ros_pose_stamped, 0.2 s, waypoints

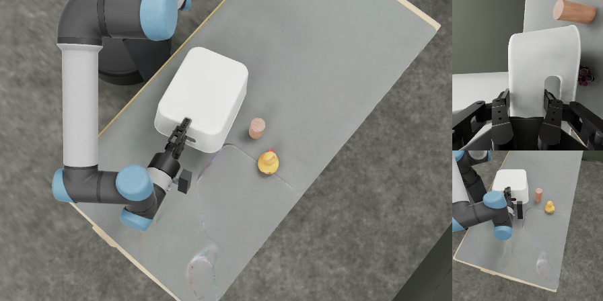R 482 0 225, -63 71 -32, 21 -24 -95, 46. Camera 779 -16 1461, -16 7 -99, 41 91 0
pose: {position: {x: 0.4819, y: -0.0003, z: 0.2247}, orientation: {x: -0.758, y: -0.288, z: 0.208, w: 0.547}}
gripper: {position: 0.0459}

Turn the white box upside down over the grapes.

pose: {position: {x: 0.4810, y: 0.0021, z: 0.1552}, orientation: {x: -0.710, y: -0.270, z: 0.230, w: 0.609}}
gripper: {position: 0.0064}
